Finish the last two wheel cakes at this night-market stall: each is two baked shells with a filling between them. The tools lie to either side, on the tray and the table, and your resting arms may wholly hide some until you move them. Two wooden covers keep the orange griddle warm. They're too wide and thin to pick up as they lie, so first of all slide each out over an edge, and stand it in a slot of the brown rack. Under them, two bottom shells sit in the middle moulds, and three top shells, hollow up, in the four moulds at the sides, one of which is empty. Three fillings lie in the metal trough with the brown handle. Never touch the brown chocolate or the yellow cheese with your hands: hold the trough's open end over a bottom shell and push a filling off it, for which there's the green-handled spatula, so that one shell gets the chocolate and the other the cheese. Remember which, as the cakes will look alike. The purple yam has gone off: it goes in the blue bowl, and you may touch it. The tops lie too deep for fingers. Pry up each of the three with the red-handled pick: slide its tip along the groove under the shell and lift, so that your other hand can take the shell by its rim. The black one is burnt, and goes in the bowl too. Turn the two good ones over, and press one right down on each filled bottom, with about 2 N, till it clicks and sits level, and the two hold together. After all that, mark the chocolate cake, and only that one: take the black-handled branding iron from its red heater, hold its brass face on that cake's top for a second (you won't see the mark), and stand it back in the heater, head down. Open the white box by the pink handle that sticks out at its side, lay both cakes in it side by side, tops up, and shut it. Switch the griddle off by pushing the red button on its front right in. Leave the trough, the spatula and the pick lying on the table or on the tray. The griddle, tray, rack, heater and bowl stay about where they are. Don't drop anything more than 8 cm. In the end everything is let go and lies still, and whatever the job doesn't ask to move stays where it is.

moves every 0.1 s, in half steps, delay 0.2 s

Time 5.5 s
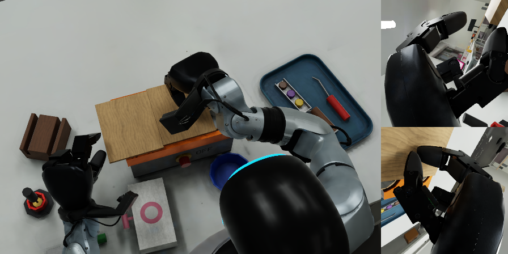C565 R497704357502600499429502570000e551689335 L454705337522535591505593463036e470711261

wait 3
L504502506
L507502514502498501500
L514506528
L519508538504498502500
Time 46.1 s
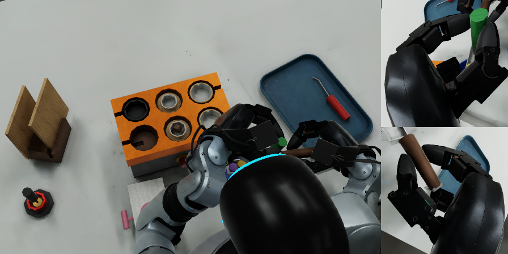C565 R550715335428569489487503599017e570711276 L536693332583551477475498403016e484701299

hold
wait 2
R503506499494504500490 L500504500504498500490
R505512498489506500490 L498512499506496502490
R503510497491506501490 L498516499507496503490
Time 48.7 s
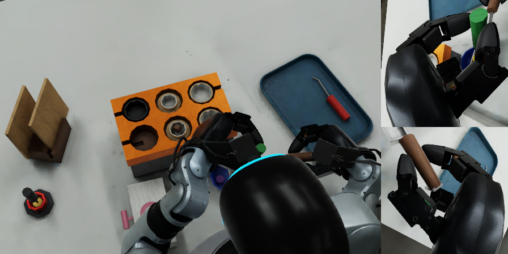C565 R551718334428568487490509599017e568711275 L528700332583554484479503402016e477706290

L500504496
hold
hold
hold
hold
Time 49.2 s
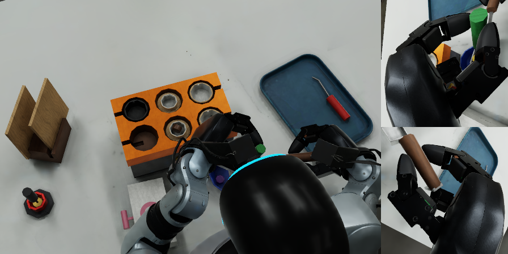C565 R551718334428569487490509599017e568711275 L528700331583554484479503402016e477706290

R502496501 L506488500
R502492501 L511476500
R489468515500486500490 L505452509499500502490
R476448527500472500490 L496432516498500504490
R463434541498460499490 L458426532495496507490
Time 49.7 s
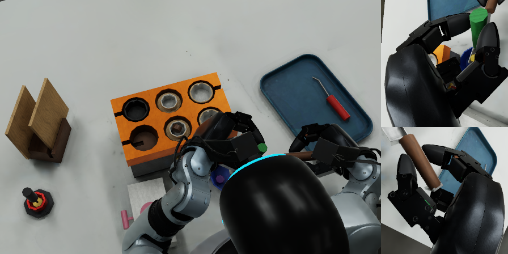C565 R551717335428569487490508599017e569711278 L529698331582554483479501402016e477704293

R455434544494454500490 L427430545491494507490
R451438553492452499490 L408434559490490502490
R450446557489450500490 L407432567493488497490
R446456562488456502490 L407440580496484490490
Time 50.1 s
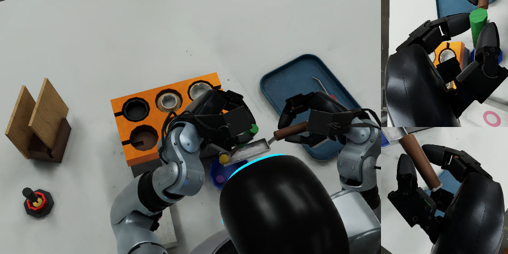C565 R544703344435570472465504594017e575710299 L522686336580557481479497402016e473693302

R442462566490460502490 L410446590499480482490
R441480573491480501490 L420462603507474468490
R441494577491494501490e463458562 L428470615514468461490
R445518579492520499490e461476540 L445482600517470464490
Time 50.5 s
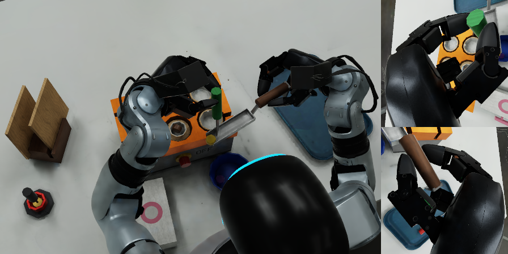C565 R534694358442570458445505583017e572702320 L507677349585550485487493401016e468686304

R447530580494538498490 L458490580517474470490
R462528564498540499490 L477490545513484484490
R477518553502534496490 L490490519509494495490
R491506531502520496490 L496488505506498500490
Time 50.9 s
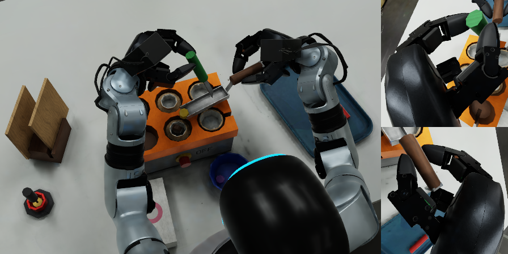C565 R523697370438567460453509588017e565698327 L498676365595531503503500400016e472687305

R497496516503510499490 L501488503
R501492507 L501488503
R500490504 L504488502506500502490
R500490504 L504488502
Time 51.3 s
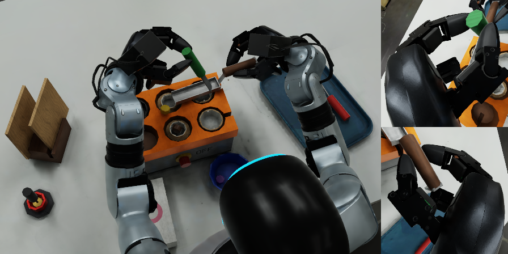C565 R521700374434568467464510593017e562698328 L497676366596529505505501400016e472688306

R500490504 L502490501
R500490504 L502492501
R501492503
R499496502
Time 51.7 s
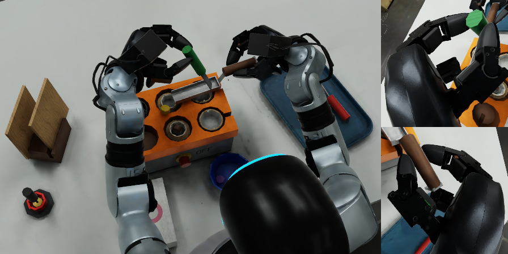C565 R521700375434568468464509593017e562698328 L497675367595529506505503400016e472687306

hold
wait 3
L483504484501486498490
L465508470500472496490
R521498491497500501490 L436512445501448492490
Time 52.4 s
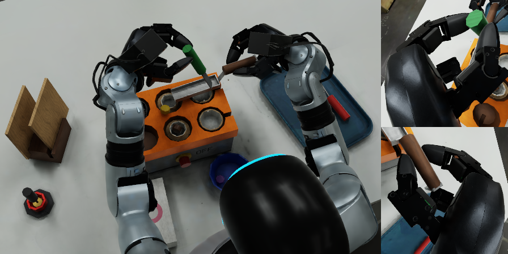C565 R521699375434568469465509593017e562698328 L497675366595529506506503400016e472688305

R542496483496500505490 L414512431503432488490
R579492466491500511490 L402520418505422487490
R602488454489500515490 L401526417506420485490
R616480451492502514490 L418528431505434489490
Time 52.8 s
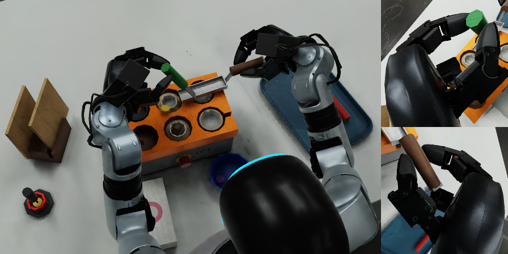C565 R526699374433568469466510593017e565699327 L486678357590524535536503407016e472698298

R618476452497504512490 L437526448502448490490
R615486449500508504490 L464518472500470496490
R616500442504508500490 L486514487499486497490
R606518434507508494490 L495510496
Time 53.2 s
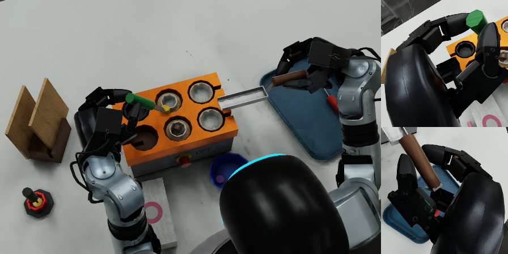C565 R547697366428562468469513594017e577701318 L473681346573517567567502426016e474706289

R600532427508508491490 L499512497
R584550420509506489490 L499512497
R574560416508504486490 L501512498
R564568414509504484490e499514393 L501508498
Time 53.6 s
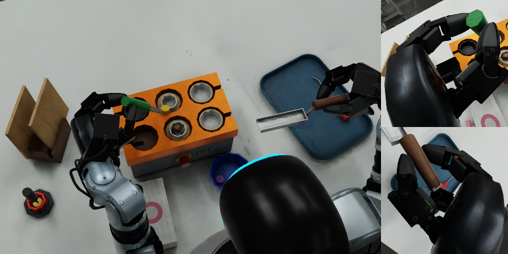C565 R565703354429565473475513596017e584704304 L472682345570516570570502429016e475707288

R561572413510504482490e494506396 L502504501
R546576426508502486490
R540578441507502490490
R526566465503500493490
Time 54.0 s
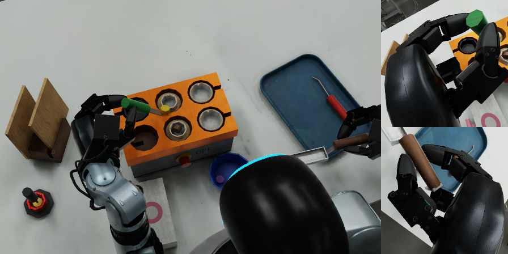C565 R576716339434572478480511597017e583707287 L472683345570517570570502429016e475707288

R516556478
R510546487 Le511500505
R505542487 Le512500507
R507526488
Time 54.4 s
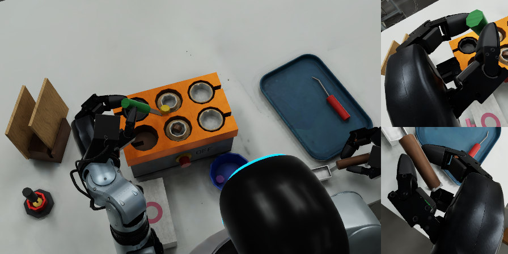C565 R579726335437575481480508598017e580708282 L472683345570517570571502429016e475707288

R505516487
R505508487496500500523
R505506487496500500523
R505506487496502500516
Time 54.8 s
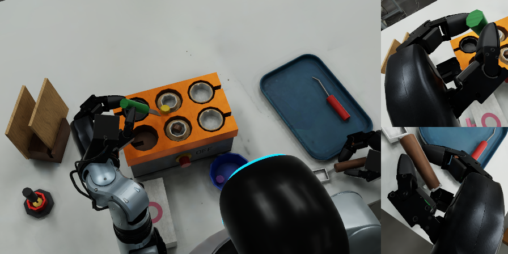C565 R579730335437575481480508598017e580708282 L471683345569517570571501430016e476708288

R505504487496502500512
R504502491497500501509
R502500494500500500507
R502500496500500500506
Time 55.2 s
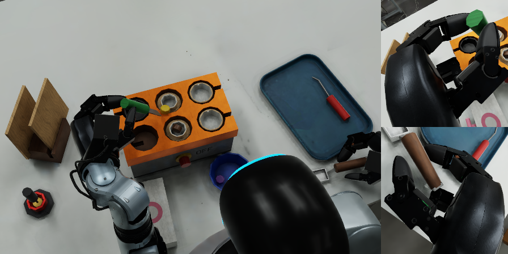C565 R580730334437575480480509598028e580708282 L471683345569517570571501430016e476707288

R501500498500500500506
R501500498500500500505
R500500500500500500505
R500500500500500500505
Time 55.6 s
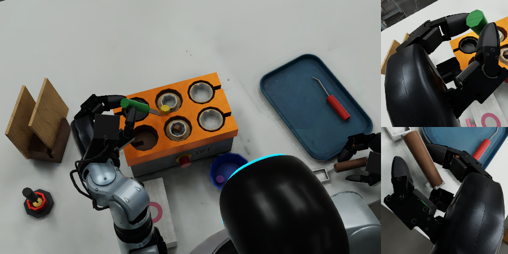C565 R580730334437575480480509598030e580708281 L471683345569517570571501430016e477708288

R500500500500500500505
R500500500500500500505
R504484502500500500505 L502508501497500501490
R508470501498500499505 L504516502
R526446526498518495505 L504522502497500503490
R542432550497538488505 L504524502
R546442571496560483506 L499516502
R546460582496574479506 L500508500
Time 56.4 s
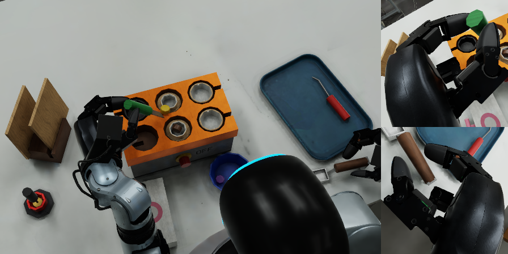C565 R582725336438576482485511598031e582707282 L472685346570518569570501429016e478708288

R533486581495582476506 L500504504499500502490
R520504576494582474505 L501504509
R504522569494582474505 L505502519497502501490e519494517
R494532565495584472505 L509500530499504502490e522492525
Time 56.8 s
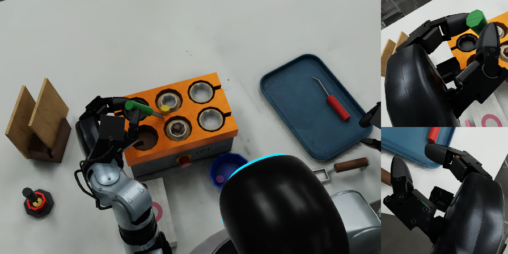C565 R588718350443582505526512596032e581708291 L473686346570519569570502429016e479709287

R489536563495584472505 L508500534498502504490
R495522537495554476505e457508549 L502502520e502494512
R496524535493554475505 L503500523498502504490
R494520534496548479505 L505500515
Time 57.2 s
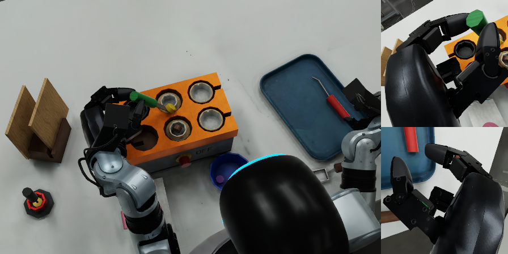C565 R585724362461589525568509573032e571712302 L474686351571520567568502427016e482708290

R490518539497548481505 L507500509
R499510519495528485505 L503476497
R503500508498514488500 L500452494
R503494503499504491500e480500507 L503460493
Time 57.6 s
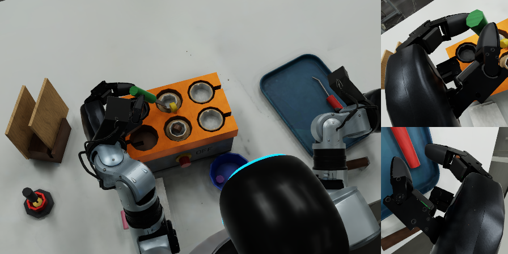C565 R583728368476592531586505552032e563711310 L474686353571522567569502427016e481707292

R498490506502500494500e480500507 L502486494
R497490507502498494500
R499486508502498494500
R495490507
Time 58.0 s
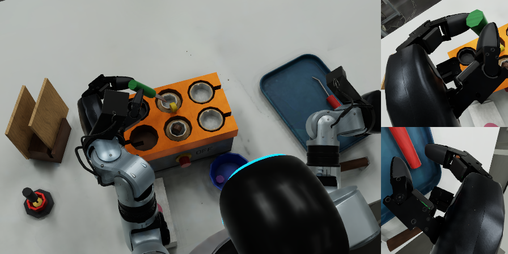C565 R584729368480593530588504548033e560711311 L474681353571522567568502427016e478704295

R496494505
R497498503
hold
hold
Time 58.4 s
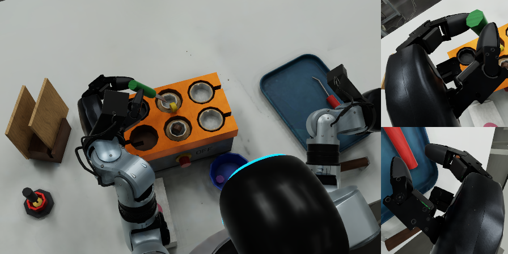C565 R584728368481593531588502547033e559711312 L474681353571521567568502427016e478704295

hold
hold
R498508499 L501496498502510505490
R497514501500498500500 L504492495503518512490
R495526502499494502496 L511484489510538524490
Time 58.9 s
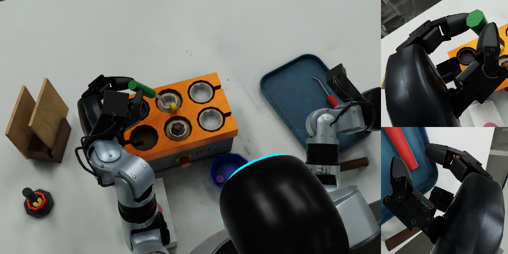C565 R584728369481593531588502548033e559711312 L474680352572522566568503426016e477703295

R493536501501492503500 L518480488513554531490
R495540502 L521478485515562537490
R497538503 L521480485517564537490
R499524502499500502469 L523480486517564537490
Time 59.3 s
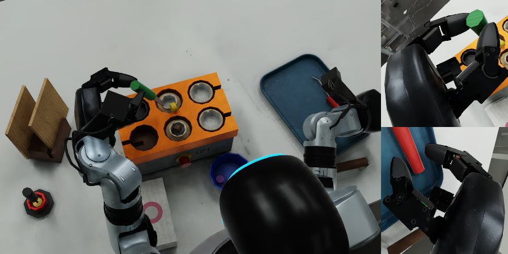C565 R583732369481593530586501551033e557712311 L476678351580531551548516414016e471702293

R499510502499500502469 L525480487518564536490
R498506499498500504480 L527484488518564536490
R499506497499500502488 L529488488518564536490
R499498497499500502488 L529494488518564536490
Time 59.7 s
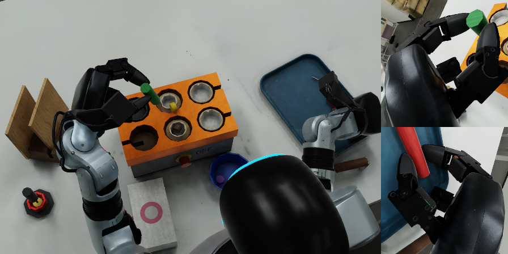C565 R583735370481593531586501552016e556712310 L480675348585548522507531405016e465698292

R499490497499500502488 L533498488518564536490
R489478500499490502490 L533506488518564534490
R484468502501480498490 L534510491518564534490
R468472508502462496490 L536516491518564534490
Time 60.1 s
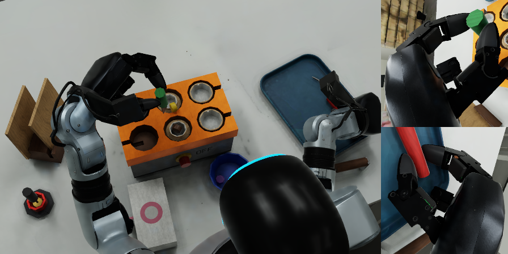C565 R582735369478593530585503552016e557712310 L485675347574567496463536414016e462692296

R456484512501448498490 L540518493518564534490
R448492515501438498490 L534516492515552526490
R445494518502436501490 L524512495513538516490
R455504514504448502490 L510502496508520506490
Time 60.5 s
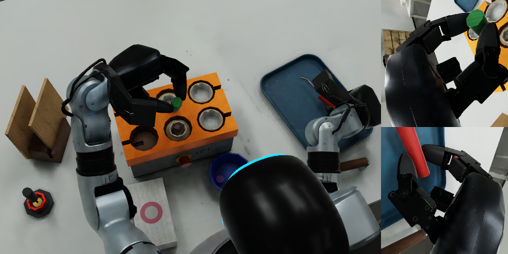C565 R577731370474593524572503570016e560713308 L492679346551583478427529439016e464686301

R463512510503460503490 L505492498505510498490
R481522505501478503490 L503486499505504493490
R493528501500490500490 L502484501505502493490
R500520500 L503484499505502493490
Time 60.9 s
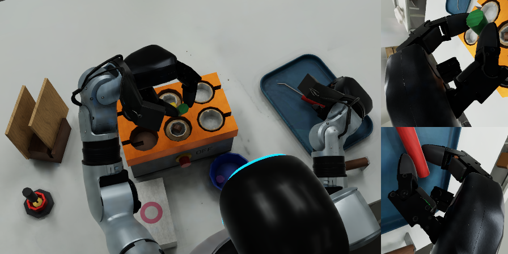C565 R570732373467593516548502588016e563713306 L494682345541587475418524449016e466684304

R500510500 L502484501503502493490
R503502499501502503508 L500486500503502493490
L500490500
R502502496
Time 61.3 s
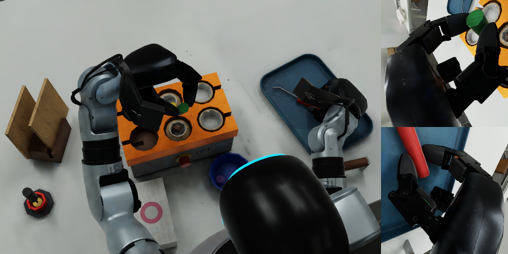C565 R569735373467593515545501589016e563713306 L494680345543587475418526450016e466684304

hold
hold
R501500498499500502518
R501500498497500501518
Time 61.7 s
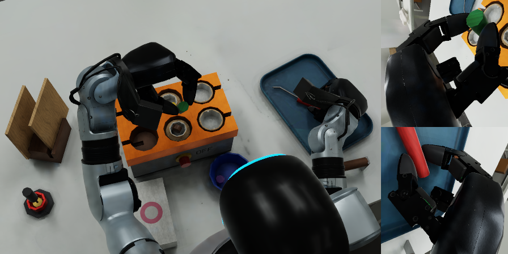C565 R569735373467593516545501589016e563713306 L494680345544587476418528450016e466684304

R500480496498500499519
R500460496500500500517
R490462478502500496513
R480474461503500497510
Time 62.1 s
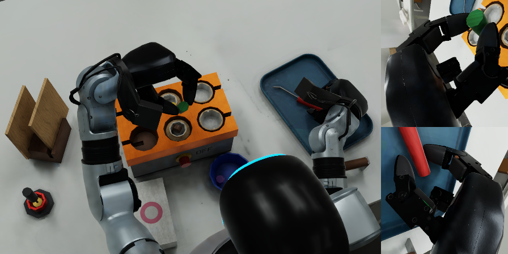C565 R569734372465593514546504589025e563713305 L494680345544586476418528450016e466684304

R482486471503500497508
R491488490503498497506
R497490503502498496505
R501494503502498496505
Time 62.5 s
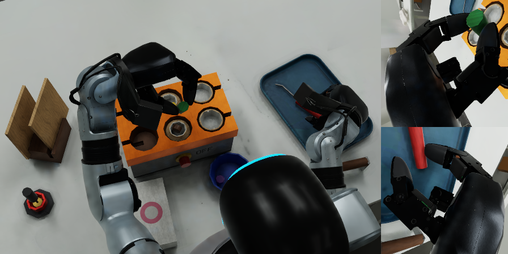C565 R566731367465593514546504589032e563714302 L494680345544586476418528450016e466684304

R501494503502500496505
R500494504503498497505
R500494504503500497505
R500496504503500497505
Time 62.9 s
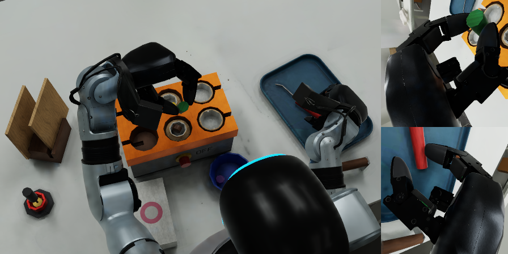C565 R566730367465593514546504589032e563714302 L494680345544586476418528450016e466684304

R499498502501500498505
R499498502500500500505
R499498502500500500505
R500500500
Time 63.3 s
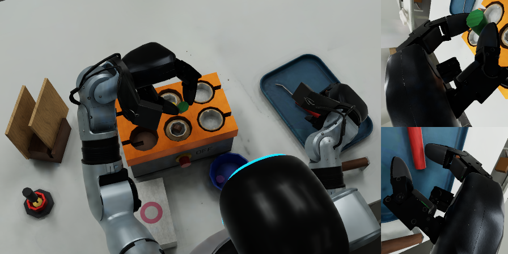C565 R566730367466593515546502589032e563714302 L494680345544586476418528450016e466684304

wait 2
R498502499500506500500 L499504502
R496502498500510500500 L499508502
R492502499500522500500 L497516503
R489502500500530500500 L496522505
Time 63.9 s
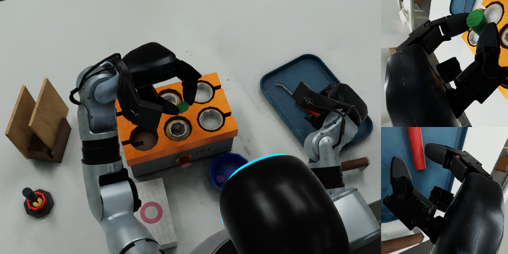C565 R566730367467593516548502588033e562714302 L494680345544587476418528450016e466684304

R487502499501536498500 L495530507497498501490
R489504495499538497500 L494532508
R493504495499526497500 L495526507
R499504497499512497500 L497516503
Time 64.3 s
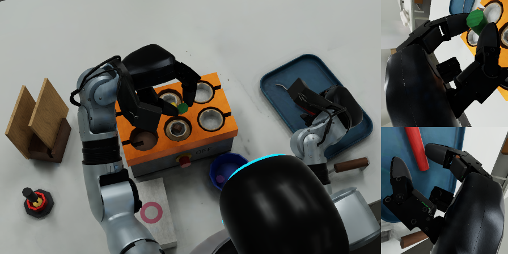C565 R564730367469593522563502578033e557714304 L494682345544587476418529451016e466685304

R498510499 L495510507
R496516500 L493510512
R494520500 L491504516
R494522500 L493496517
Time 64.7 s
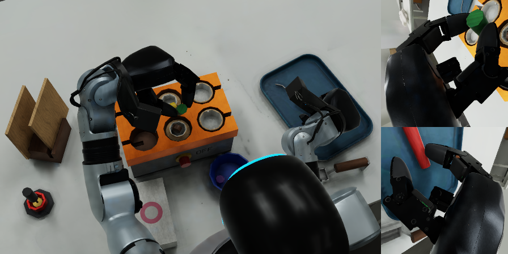C565 R564730367473593525570500572033e554714304 L494684346544586476418528451016e466684304

R491522496494496504500 L495498513
R490520493494496504500 L493502510
R493518495493498506500 L493506510
R496514498494498504500 L493504510
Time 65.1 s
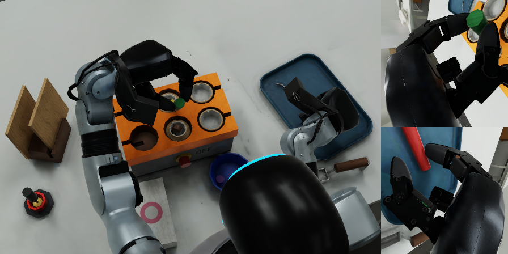C565 R564731368475593527569498572033e553714304 L493683348544586476418528451016e467681306

R499514502494498504500 L495504513
R501512507494498504500 L495504513
R504510510496498505500 L494506508
R508508512 L496508505
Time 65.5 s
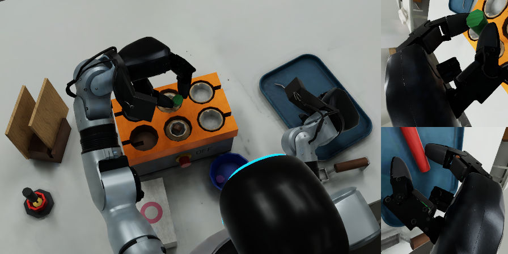C565 R565732368474593526569499573033e554714305 L492683350544586476418528451016e467679307

R507504514 L498498499
R506504516 L502488496
R506504516 L487476484
R507504514 L475476476
